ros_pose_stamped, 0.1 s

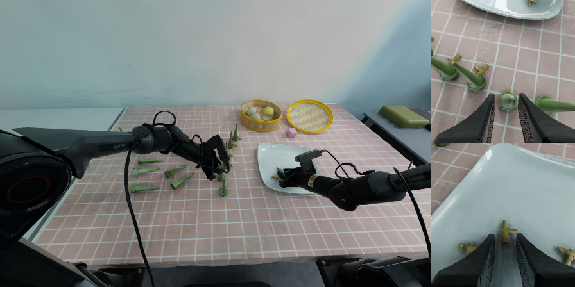R 312 -230 20, 70 24 -67, 32 -95 -1, 22. L 311 25 77, 11 -60 -79, -98 -18 0, 25. Camera 10 49 515, 69 -3 -72, -4 -100 0
right_pose: {position: {x: 0.3123, y: -0.2296, z: 0.0202}, orientation: {x: -0.902, y: -0.145, z: -0.401, w: 0.068}}
right_gripper: {position: 0.0224}
left_pose: {position: {x: 0.3110, y: 0.0253, z: 0.0768}, orientation: {x: 0.728, y: -0.606, z: 0.247, w: 0.203}}
left_gripper: {position: 0.0248}

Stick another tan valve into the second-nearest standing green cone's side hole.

right_pose: {position: {x: 0.3173, y: -0.2287, z: 0.0204}, orientation: {x: -0.898, y: -0.148, z: -0.409, w: 0.068}}
right_gripper: {position: 0.0226}
left_pose: {position: {x: 0.3089, y: 0.0186, z: 0.0765}, orientation: {x: 0.725, y: -0.610, z: 0.243, w: 0.208}}
left_gripper: {position: 0.0245}
